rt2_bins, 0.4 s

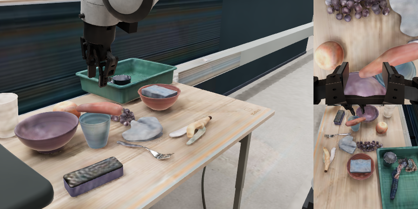R 595 125 178, 26 -7 -96, -95 14 -27, 44. Camera 23 597 409, 57 -72 -40, -79 -62 0

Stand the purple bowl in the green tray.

0 107 171 131 129 120 135 122
